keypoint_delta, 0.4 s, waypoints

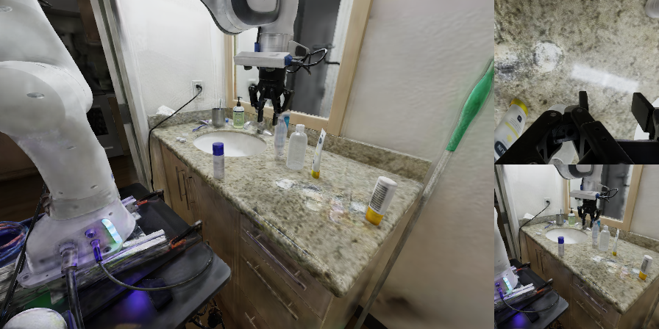R 65 139 585, -3 100 1, -82 -3 58, 48. Camera 330, 1 45 90, 100 -2 0

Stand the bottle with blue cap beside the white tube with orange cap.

R343534482489498480528503517
